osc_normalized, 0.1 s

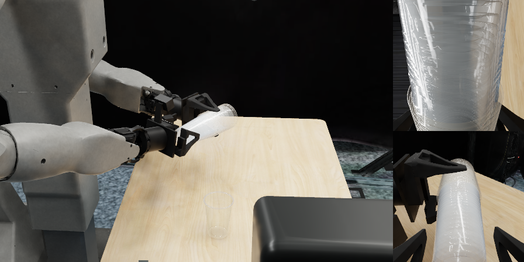R 351 -44 172, 64 74 -20, 76 -65 0, 72. L 423 39 165, 80 -60 -1, -1 1 -100, 69. Camera 448 -1200 760, -5 89 -45, 100 6 0

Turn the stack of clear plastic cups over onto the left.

[0.000, 0.000, 0.000, 0.000, 0.000, 0.000, -0.57, 0.000, 0.000, 0.000, 0.000, 0.000, 0.000, -0.31]
